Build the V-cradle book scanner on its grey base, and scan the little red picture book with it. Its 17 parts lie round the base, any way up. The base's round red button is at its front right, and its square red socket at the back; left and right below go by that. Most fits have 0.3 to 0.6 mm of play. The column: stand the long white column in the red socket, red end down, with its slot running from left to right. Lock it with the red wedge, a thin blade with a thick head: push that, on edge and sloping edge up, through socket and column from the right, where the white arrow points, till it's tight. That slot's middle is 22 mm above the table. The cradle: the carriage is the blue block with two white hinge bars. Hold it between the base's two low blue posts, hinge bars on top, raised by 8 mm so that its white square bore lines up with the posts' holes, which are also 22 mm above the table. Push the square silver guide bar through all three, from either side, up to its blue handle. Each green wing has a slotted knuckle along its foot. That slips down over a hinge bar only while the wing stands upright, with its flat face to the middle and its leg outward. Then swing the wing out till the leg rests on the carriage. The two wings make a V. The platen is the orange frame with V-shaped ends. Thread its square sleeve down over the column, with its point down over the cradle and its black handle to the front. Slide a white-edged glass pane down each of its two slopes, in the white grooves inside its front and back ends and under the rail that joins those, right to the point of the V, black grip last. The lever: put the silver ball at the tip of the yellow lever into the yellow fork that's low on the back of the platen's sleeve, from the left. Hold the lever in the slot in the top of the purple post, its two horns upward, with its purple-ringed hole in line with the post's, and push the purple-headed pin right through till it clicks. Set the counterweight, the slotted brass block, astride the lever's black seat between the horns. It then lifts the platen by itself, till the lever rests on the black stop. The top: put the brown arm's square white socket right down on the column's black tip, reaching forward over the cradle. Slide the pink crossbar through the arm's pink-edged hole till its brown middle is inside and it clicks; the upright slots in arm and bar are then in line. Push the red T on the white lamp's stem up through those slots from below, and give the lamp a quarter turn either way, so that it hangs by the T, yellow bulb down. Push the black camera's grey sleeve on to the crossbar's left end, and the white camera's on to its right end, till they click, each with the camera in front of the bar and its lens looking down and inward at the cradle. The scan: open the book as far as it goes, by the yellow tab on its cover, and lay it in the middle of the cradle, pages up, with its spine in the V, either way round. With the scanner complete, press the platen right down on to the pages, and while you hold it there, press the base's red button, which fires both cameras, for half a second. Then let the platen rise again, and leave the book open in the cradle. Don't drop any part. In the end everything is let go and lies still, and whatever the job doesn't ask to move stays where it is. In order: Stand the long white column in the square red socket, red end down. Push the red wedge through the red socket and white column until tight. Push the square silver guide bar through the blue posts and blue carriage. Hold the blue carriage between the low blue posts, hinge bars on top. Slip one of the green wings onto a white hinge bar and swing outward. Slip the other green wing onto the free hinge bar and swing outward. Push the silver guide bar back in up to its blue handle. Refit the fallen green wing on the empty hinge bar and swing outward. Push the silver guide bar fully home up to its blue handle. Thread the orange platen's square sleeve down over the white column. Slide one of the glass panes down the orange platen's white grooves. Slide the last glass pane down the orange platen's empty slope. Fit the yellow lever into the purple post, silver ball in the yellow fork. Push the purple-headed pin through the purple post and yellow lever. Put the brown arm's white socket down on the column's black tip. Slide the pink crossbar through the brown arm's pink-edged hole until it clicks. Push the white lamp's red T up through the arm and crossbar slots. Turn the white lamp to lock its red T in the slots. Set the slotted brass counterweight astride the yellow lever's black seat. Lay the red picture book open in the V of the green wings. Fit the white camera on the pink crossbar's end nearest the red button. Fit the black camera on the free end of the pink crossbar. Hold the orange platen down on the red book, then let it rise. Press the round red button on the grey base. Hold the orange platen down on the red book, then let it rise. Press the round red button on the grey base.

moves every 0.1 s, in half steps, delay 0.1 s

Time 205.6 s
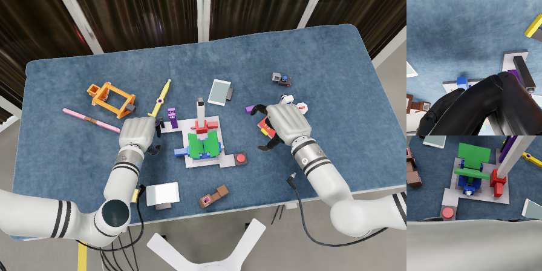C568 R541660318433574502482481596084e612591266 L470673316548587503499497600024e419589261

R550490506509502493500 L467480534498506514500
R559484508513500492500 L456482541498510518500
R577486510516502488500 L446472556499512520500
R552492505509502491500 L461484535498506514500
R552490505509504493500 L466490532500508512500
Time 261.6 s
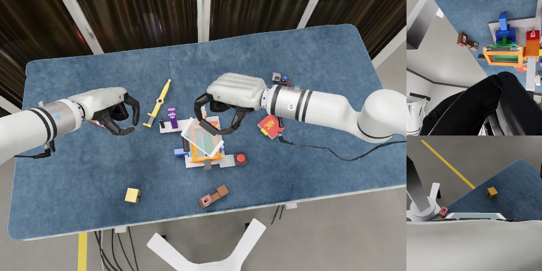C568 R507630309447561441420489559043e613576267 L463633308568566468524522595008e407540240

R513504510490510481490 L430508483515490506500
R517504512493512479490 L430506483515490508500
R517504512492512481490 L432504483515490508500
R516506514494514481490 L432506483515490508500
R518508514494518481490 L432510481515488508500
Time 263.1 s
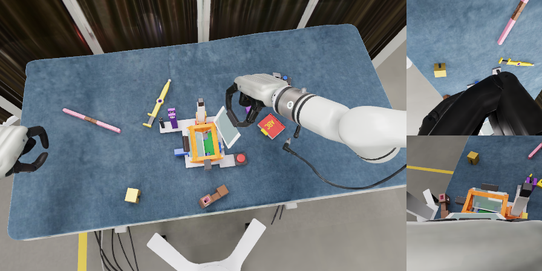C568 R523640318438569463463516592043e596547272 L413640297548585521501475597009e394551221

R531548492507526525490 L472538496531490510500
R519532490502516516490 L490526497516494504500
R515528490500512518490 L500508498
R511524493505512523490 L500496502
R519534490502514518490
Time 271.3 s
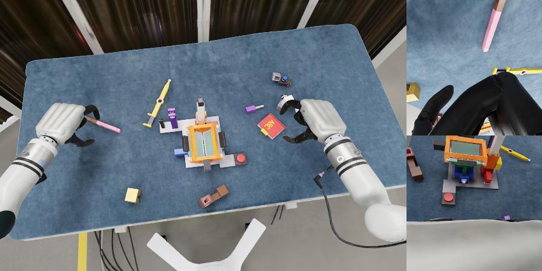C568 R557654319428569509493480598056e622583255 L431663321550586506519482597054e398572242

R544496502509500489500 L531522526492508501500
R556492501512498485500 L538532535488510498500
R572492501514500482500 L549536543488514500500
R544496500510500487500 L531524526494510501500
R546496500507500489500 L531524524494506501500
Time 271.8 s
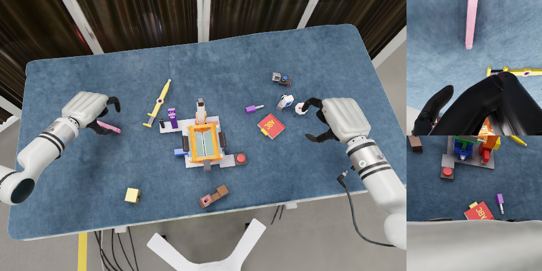C568 R570651319437576516489471595056e625579249 L440669330551586494527490596054e405576252

R550488500512496487500 L532532532492506503500
R558490502512498485500 L540530531494508501500
R546492500509498489500 L531526524496506503500
R528496500505500493500 L517518510
R522494503503500492500 L515514508496502501500
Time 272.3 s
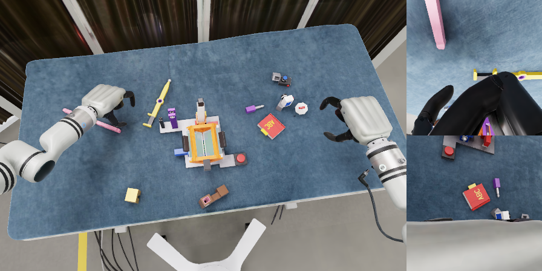C568 R580649319443579521484464592056e626575245 L448675337550586488532495595054e413581258

R518490504503498492500 L513516510
R520490505505498493500 L515516510
R516494502505498495500 L513516506498502502500
R514496502 L509514505
R514494504502500496500 L509512505
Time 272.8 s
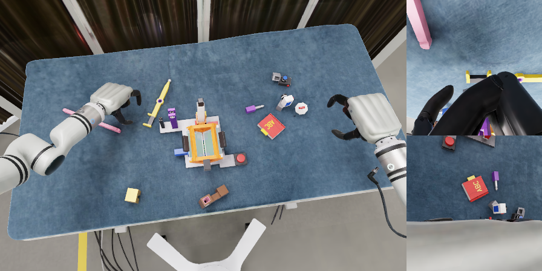C568 R584647320447581523480462590056e626573244 L451678340549586486533497594054e416583261

R514494504503500494500 L510512503496500501500
R514494502503500494500 L510512503
R510496501 L506510503
R506498501 L502508500
L500504498
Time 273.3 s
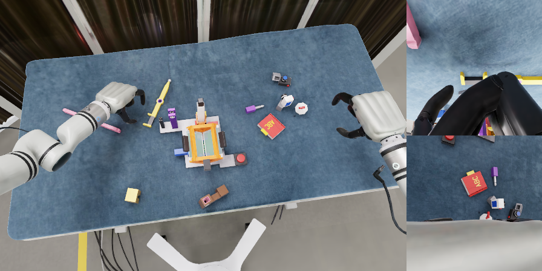C568 R586645321449583524479461590056e626572244 L453680341548586485533498594055e419585262

hold
hold
hold
hold
L506512497
L513522496
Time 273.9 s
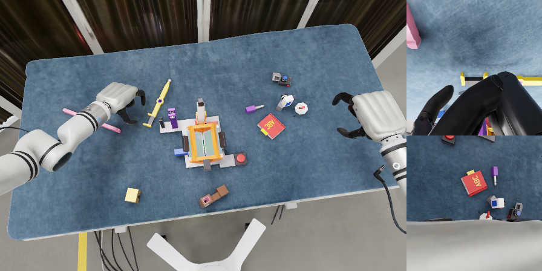C568 R586645321449583524479461590056e626572244 L453680341548586485533498594055e419586262

L517522494
L513518496
L510514499
L510512499
L508506499
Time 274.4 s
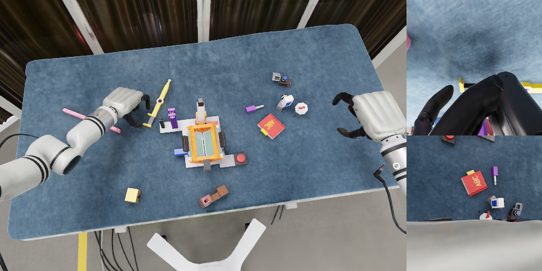C568 R586645321449583524479461590056e626572244 L456685340548586484533499594055e421590262

L506506499
L506508499
L504510497
L504508497500502500500
L502504498
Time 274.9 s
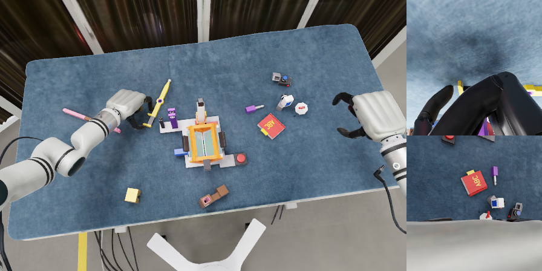C568 R586645321449583524479461590056e626572244 L457687339548586484533499594055e422591262

hold
hold
hold
L502500500500500500460
L502500500500500500460
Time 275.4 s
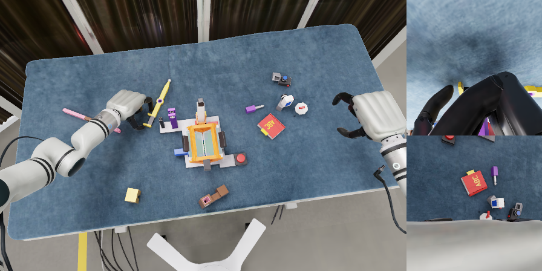C568 R586645321449583524479461590056e626572244 L457688339548586484534499594047e422592262

L500500500500500500466
L500500500500500500466
L500500500500500500466
hold
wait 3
R500500500500500500460 L500476500502502500490
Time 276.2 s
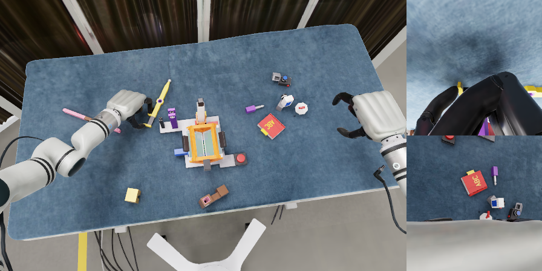C568 R586645321449583524479461590056e626572244 L457688339548586484534499594040e422591262

R500500500500500500460 L500452500506502501490
R500500500500500500486 L498432504516506500490
L500426498520510499490
L499440496518510498490
L503438494520510501490
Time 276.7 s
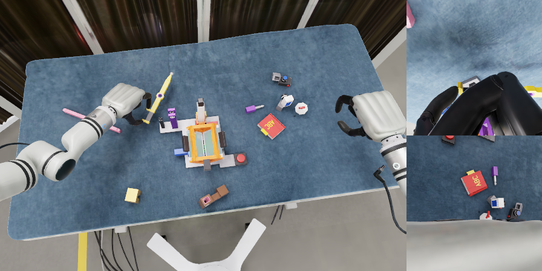C568 R586645321449583524479461590019e626572244 L459675338546588490541490591040e416583260

L508434487522512503490
L512426485520510501490
L501456494512504502490
R500494500490500501500 L507458489512506502490
R502488500482500502500 L517448476518512504490
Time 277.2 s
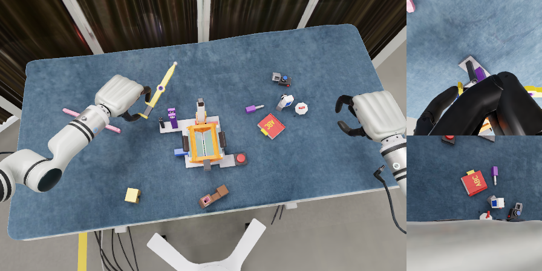C568 R587646320449583523479462590019e626571244 L461661335543590499549477584040e410576256

R498482502480498501500 L523434477520512505490
R498488504486498500500 L512458487512506504490
R496492503486498500500 L518462484510508503490
R494494501480498501500 L526456471513512510490
R492492501478498501500 L535446464515514510490
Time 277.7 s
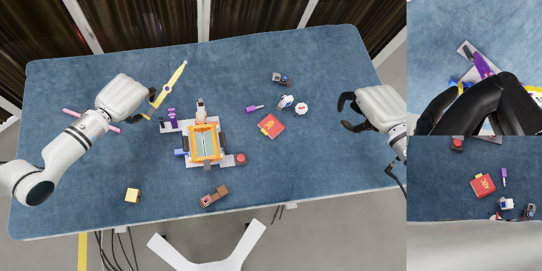C568 R587644320448585509480478595019e623558246 L466649329538592507559470575040e407569254

R494494501488498500500 L521464481510508503490
R492496501488496500500 L527472479507508505490
R488500498480498501500 L539472467508514513490
R490498501478498499500 L550464458508516513490
R490498501486498500500 L527478477507508507490
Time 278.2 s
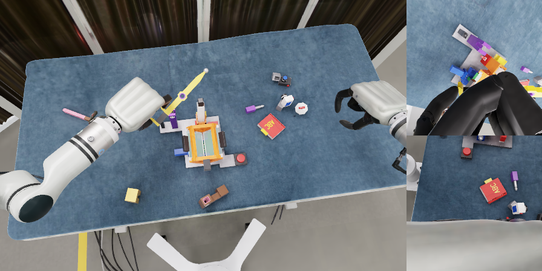C568 R585643320446584494479494598019e619549247 L476640320530595512570470564040e407562253

R490502501486496500500 L532488474503510508490
R482506498480496501500 L543490463502514514490
R480506499478496499500 L559486453502518516490
R486502502488498500500 L529494476501510510490
R484504500488496500500 L531502476499510510490
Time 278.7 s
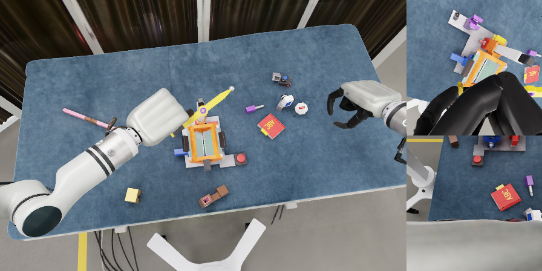C568 R582645319446581479477510597019e615544249 L486637311521597512581476554040e412556255

R476510495480496501500 L543508467500512516490
R470510496478494499500 L561508453496516516490
R467514494478494499500 L558518459494516515490
R461516491476494499500 L556524461496518518490
R461516491476494499500 L554526461494518517490
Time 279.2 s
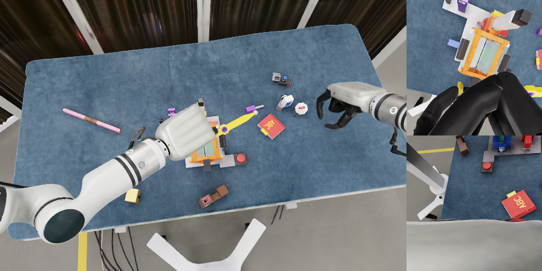C568 R576648318447576463475528593019e613544252 L498639303508599510589489543040e422552261

R457516490476494499500 L553532463492518517490
R451518488474496501500 L552538469491518519490
R453518488476494499500 L546536472492516517490
R444518485474492497500 L539534477491520519490
R432520479468492496500 L535540480489524523490
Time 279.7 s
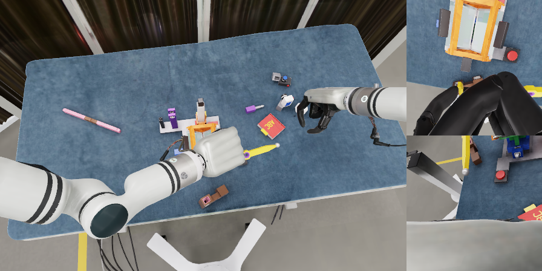C568 R566652315450567445472548583019e611550260 L511648295493600502596506528040e439549267

R451512486480494497500 L522524489492516515490
R454510484478496497500 L507506493497506506490
R449512477471496492500
R454508482480496495500
R464504485482496496500
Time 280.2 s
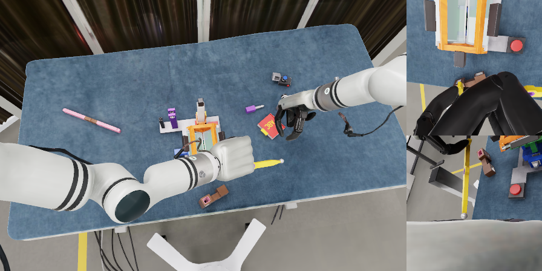C568 R554655311455554429472566569019e602554272 L515652292484599499597516519040e445548268

R468504482478498495500
R460502481480496495500
R474502486486498496500
R479502487488498496500
R484504484486500496500
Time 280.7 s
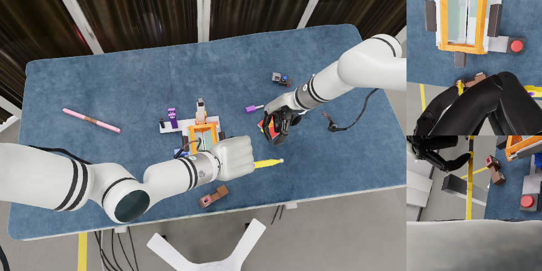C568 R547655307458545422474577559019e594558278 L515652293484599499597516519040e445548268

R482502484488500498500
R488502486490498497500
R487502488490498497500
R486502486490498497500
R488502486490500497500
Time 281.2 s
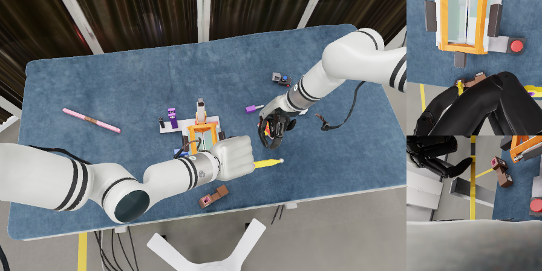C568 R544656304459540418476582552019e590560281 L515652293484599499597516519040e445548268

R491502491494500499500
R495502495
R496502498
R496500498
R496500498
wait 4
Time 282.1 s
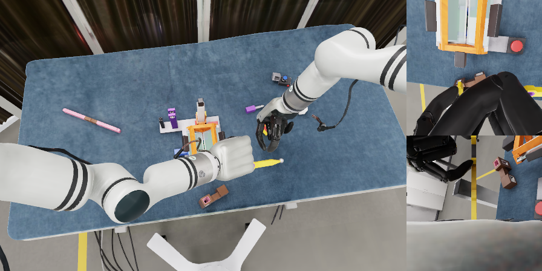C568 R543656303460537416477584548019e588561282 L515652293484599499597516519040e445548268

R494508485
R491514475500502500500
R497510479
R498508486
R494506487
R494506485
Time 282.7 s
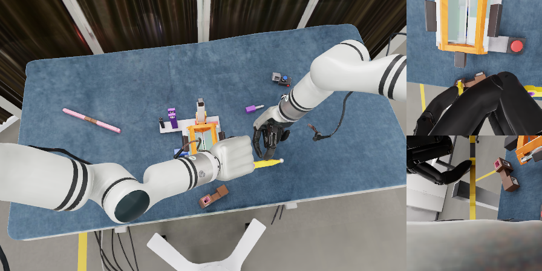C568 R540659298459536416477585548019e588560282 L515652293484599499597516519040e445548268

R493504489
R499502494
R499502494
R499504492
R497504490
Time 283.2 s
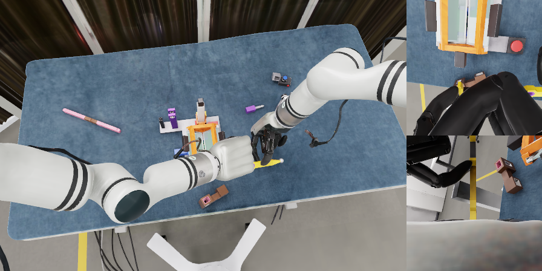C568 R539660295459536416477585548019e588559282 L515652293484599499597516519040e445548268

R499502494
hold
hold
hold
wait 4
R500500500500500502481
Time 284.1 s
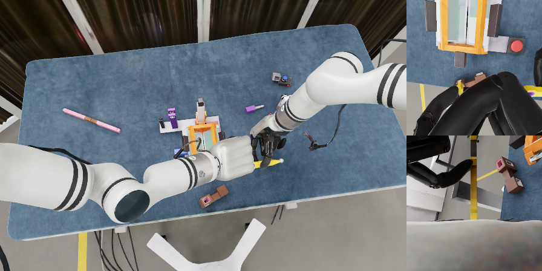C568 R538660294459537416477584548019e588559282 L515652293484599499597516519040e445548268

R500500500500500502481
hold
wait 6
L500500500500500500527
L500500500500500500527
L500500500500500500521
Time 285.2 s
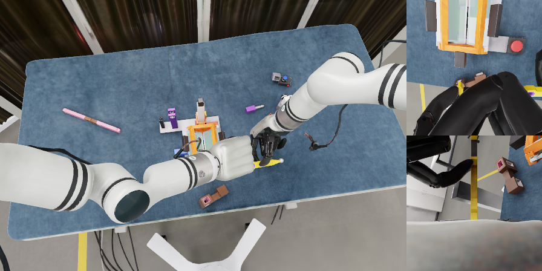C568 R538660294459536416476584548007e588559282 L515652293484599499597516519046e445548268

L500500500500500500506
hold
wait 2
L502486502
L504470502
L510452501
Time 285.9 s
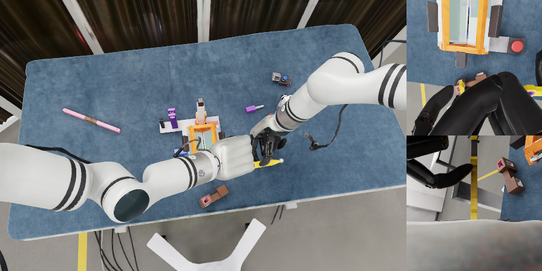C568 R538660294459536416476584548007e588559282 L515651293484599499597516519054e445547268

L512444498
L508464499
L504490501
L500502498
hold
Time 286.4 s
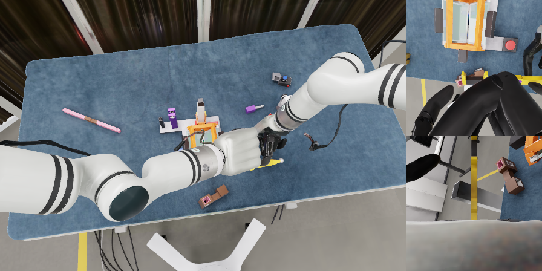C568 R538660294459536416476584548007e589559281 L516642293484599500597516519054e445539264

hold
hold
R504496515513500508499 L500500498500498498461
R506490531526502517499 L500500498500500498461
R507488539529504522499 L498502498500500500486
R503488541529504522499
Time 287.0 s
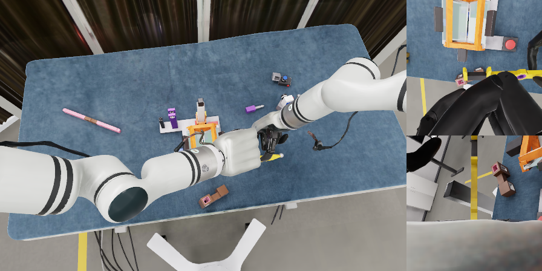C568 R539659298455542421470576558007e593557278 L516642293485599500597515519018e445539264

R501490540531504522499
R499488540531502522499
R497490538529504522499
R495490540529506522499
R495490540529504524499 L508476513501490490500
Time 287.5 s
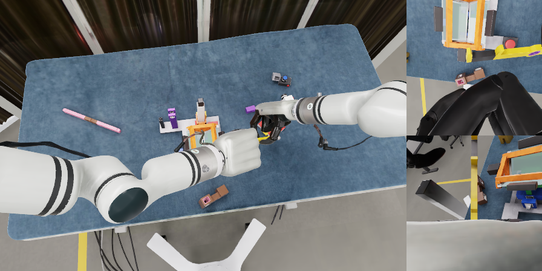C568 R538656309443552436459549577007e603555272 L517642293485599500597515519018e445539264

R493490537529504524499e519516490 L515454526505478478500
R489490537527508526499e506514501 L517444541508472473500
R486492532527508524499 L513450542506472472500
R484490532527510524499 L507458539504474472500
R484490528525512523499 L502466534502474470500
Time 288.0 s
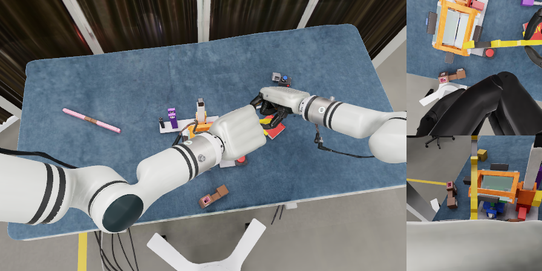C568 R536652320429554455457517589007e607560270 L519632300504600502592495539018e443540264

R485492522525512521499 L494476528500474470500
R484492516527514522499 L491482523500476470500
R487494508528514520499 L488486517498478469500
R490494503528514518499 L484490514498478467500
R494496501530512516499 L480496512496478467500
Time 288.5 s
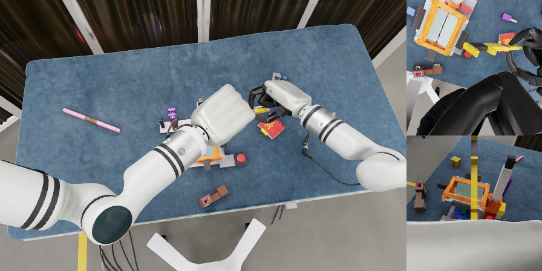C568 R534650326417551478467485593007e611574269 L517626307530595506577472558018e436550267

R494496499532512516499 L481500510496478467500
R498498500532512514499 L479502507496478467500
R496498498532510514499 L479506503496480467500
R498502500533508512499 L479508503496480467500
R498504500533508512499 L477512503496480467500
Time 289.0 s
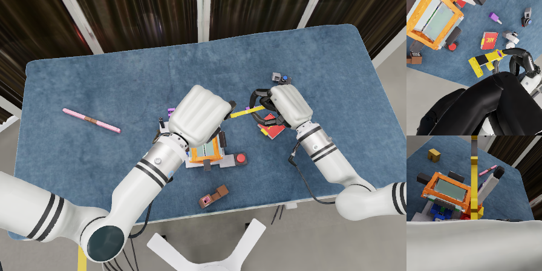C568 R533648327410544501478454586007e612595265 L512627309555582511553455572018e429568268

R498504498519506509499 L477512503496482465500
R497504496505502505499 L479514503496482465500
L481516504498482467500
L484516502498482466500
L488516502498484466500
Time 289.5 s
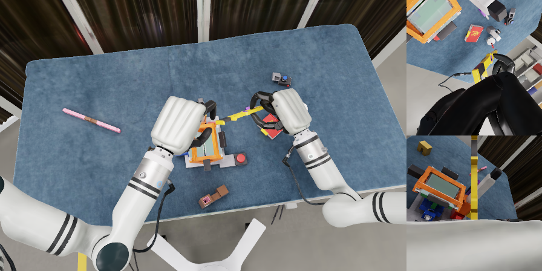C568 R533648327408539509483443580007e609605262 L506630310576562520524445580018e425589264

L489518505498484466500
L494510503501492480500
L498510504500492482500
L501508506499490474500
L501510504499492480500
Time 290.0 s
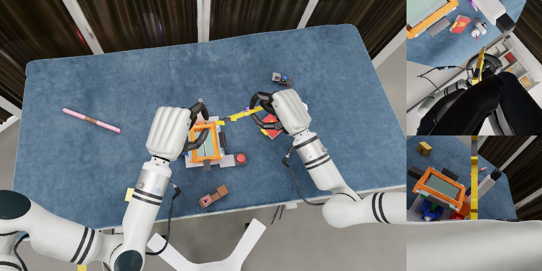C568 R533648326408539508483443580007e609605262 L505634311586542528501443582018e426603258

L503504506500492482500
L507504509501490476500
L509506507499490476500
L506502503500494488500
hold
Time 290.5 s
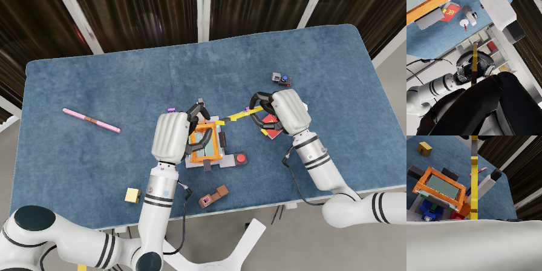C568 R533648326408539508483443580007e609605262 L506636312590525534484445582018e431613254

L498498502
L498498502
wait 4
L515504506502500500500
L527508508504502501500
L532508504
L518504502
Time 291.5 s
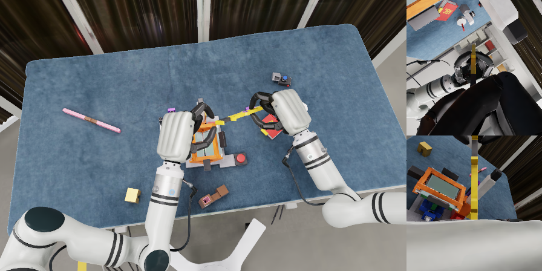C568 R533648326408539508483443580007e609605262 L509637313590524535484443581018e434614254

L514504504
L513506506
L518506504
L516504504e521494513
L514504502e518492514
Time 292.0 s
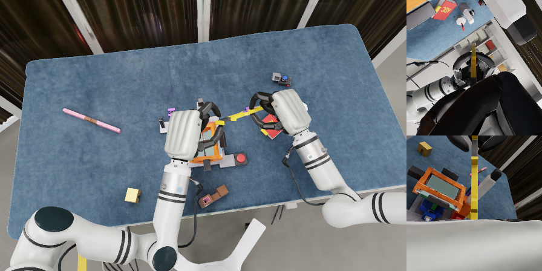C568 R533648326408539508483443580007e609605262 L513637315591524535484443581018e437615254

L512504504
L511506506
L508504503
hold
hold
